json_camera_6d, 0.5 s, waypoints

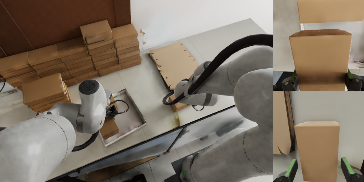R 275 36 1018, -7 38 92, 42 85 -32, 85. L -157 156 891, 0 50 86, 87 -42 24, 79. Camera 975, 0 -50 -86
{"right": {"position": [0.275, 0.036, 1.018], "rotation": [0.905, -0.366, 0.217, 0.420, 0.850, -0.318], "gripper": 0.085}, "left": {"position": [-0.157, 0.156, 0.891], "rotation": [-0.487, -0.755, 0.439, 0.874, -0.422, 0.243], "gripper": 0.079}}

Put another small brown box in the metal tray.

{"right": {"position": [0.270, 0.036, 1.035], "rotation": [0.902, -0.371, 0.220, 0.426, 0.847, -0.319], "gripper": 0.086}, "left": {"position": [-0.161, 0.167, 0.936], "rotation": [-0.488, -0.755, 0.439, 0.873, -0.422, 0.245], "gripper": 0.079}}
